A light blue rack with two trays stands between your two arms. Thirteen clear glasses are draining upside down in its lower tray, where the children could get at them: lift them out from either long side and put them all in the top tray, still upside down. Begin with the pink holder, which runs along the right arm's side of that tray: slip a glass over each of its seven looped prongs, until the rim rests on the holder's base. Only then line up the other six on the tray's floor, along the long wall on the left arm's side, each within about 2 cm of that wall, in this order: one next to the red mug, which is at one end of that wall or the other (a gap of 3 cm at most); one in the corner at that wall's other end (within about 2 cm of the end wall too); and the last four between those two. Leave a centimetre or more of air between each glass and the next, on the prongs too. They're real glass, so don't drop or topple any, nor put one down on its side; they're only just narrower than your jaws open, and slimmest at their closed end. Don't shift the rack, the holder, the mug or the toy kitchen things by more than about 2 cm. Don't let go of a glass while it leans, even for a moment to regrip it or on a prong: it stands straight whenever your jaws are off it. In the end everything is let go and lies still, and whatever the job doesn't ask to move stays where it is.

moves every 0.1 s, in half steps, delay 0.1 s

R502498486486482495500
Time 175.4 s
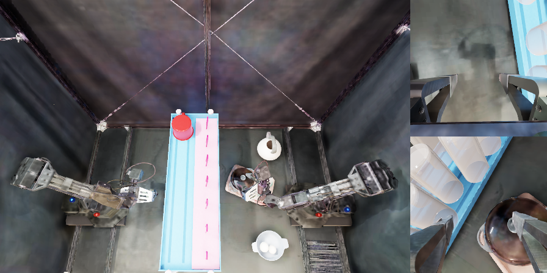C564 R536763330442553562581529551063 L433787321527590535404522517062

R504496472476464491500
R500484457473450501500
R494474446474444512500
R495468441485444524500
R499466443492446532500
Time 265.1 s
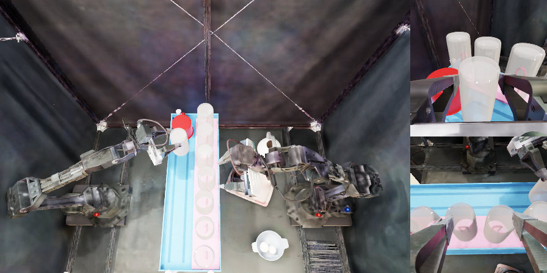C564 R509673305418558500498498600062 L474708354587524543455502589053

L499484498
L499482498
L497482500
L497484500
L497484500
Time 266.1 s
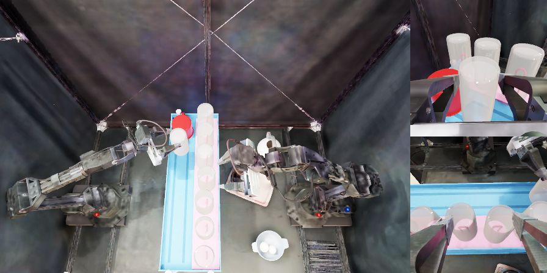C564 R509673305418558500498498600062 L474707354587523543455501589053

L500496500
L500496500
L500496500
L500496500
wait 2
L492502503499498498490
L484504505497496500490
L485508507
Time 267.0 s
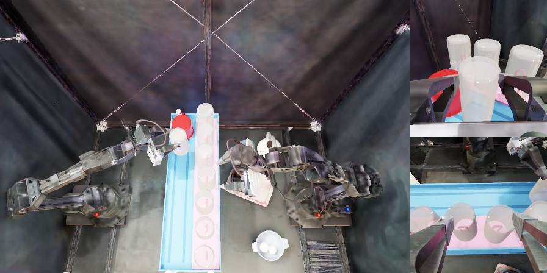C564 R509673305418558500498498600062 L474706354587521544455502589053

L490518503
L494526502
L497524500
L498524501
L498522501
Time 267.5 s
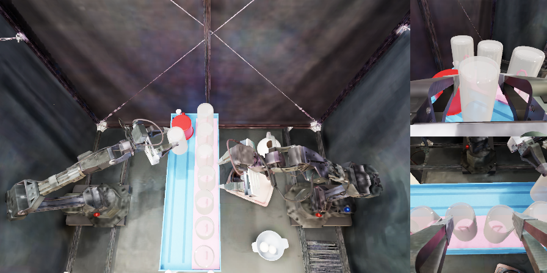C564 R509673305418558500498498600062 L472706355587521544454503589053

L498524501
L499522498
L499524498
L499524498
L499522498
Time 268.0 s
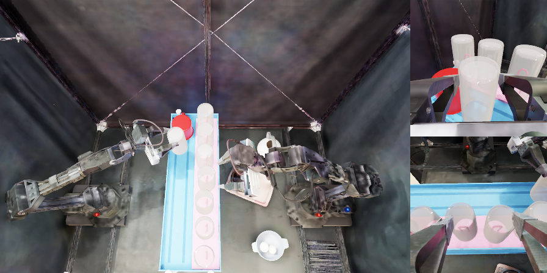C564 R509673305418558500498498600062 L472707355587521545454502589053

L499520498
L499518498
L499518498
L499518498
L500514500
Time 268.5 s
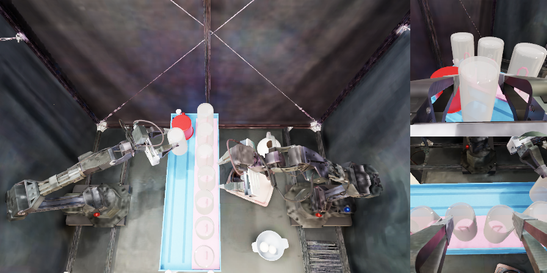C564 R509673305418558500498498600062 L472708355587522545454502589053

L500510500
L500506500
hold
hold
hold
L500502500500500500514
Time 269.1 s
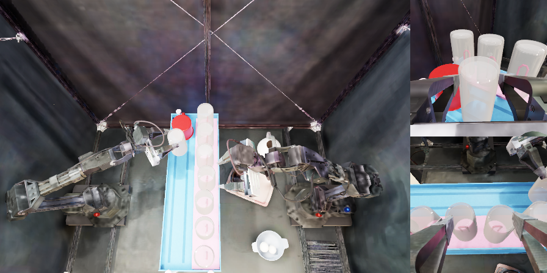C564 R509673305418558500498498600062 L472709355587522544454503589053

L500500500500498500511
L500502500500500500508
L502502499
L502482499
L502464499
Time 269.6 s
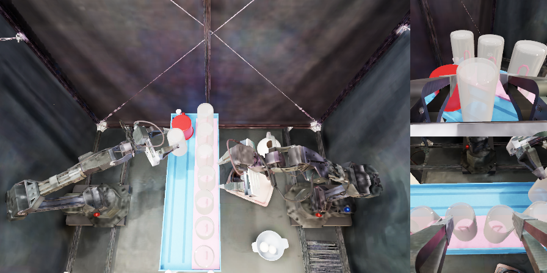C564 R509673305418558500498498600062 L472709355587522544454502589062

L494446495
L486444491
L458460474
L431480462502502496500
L414506440504504495500
